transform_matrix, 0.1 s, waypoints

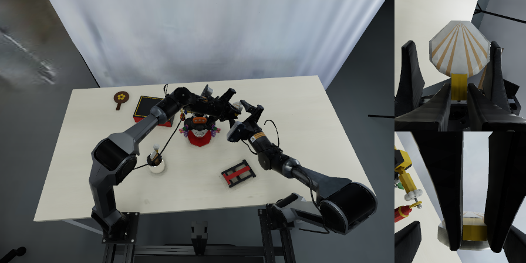R 331 -163 262, 94 32 -15, 29 -47 83, 77. L 304 -148 289, 7 -85 -52, 28 -49 83, 14. Camera -161 4 934, 53 -2 -85, -5 -100 -1
right matrix: -0.196 0.292 0.936 0.331 0.823 -0.470 0.320 -0.163 0.534 0.833 -0.148 0.262; gripper: 0.077
left matrix: 0.958 0.280 0.068 0.304 0.202 -0.486 -0.850 -0.148 -0.205 0.828 -0.522 0.289; gripper: 0.014

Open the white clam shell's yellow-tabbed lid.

right matrix: -0.194 0.274 0.942 0.335 0.821 -0.480 0.309 -0.164 0.537 0.834 -0.131 0.268; gripper: 0.065
left matrix: 0.956 0.285 0.066 0.305 0.203 -0.483 -0.852 -0.149 -0.211 0.828 -0.519 0.288; gripper: 0.000
